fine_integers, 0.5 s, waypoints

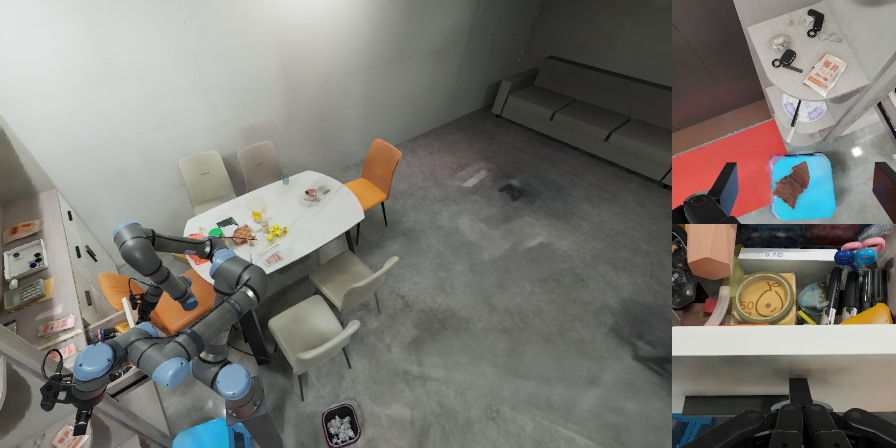R 502 -246 -61, 62 23 -75, 34 -94 0, 0. L 378 363 426, 50 1 -87, -2 -100 -2, 88. Camera -242 836 1470, -21 -68 -70, -96 29 0
50228,-24594,-6129,-27850,-4928,-10512,0,37806,36306,42632,-30213,345,-8015,8760

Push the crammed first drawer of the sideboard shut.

58379,-21844,-6129,-28359,-4182,-10167,0,37806,36307,42634,-30213,345,-8016,8760
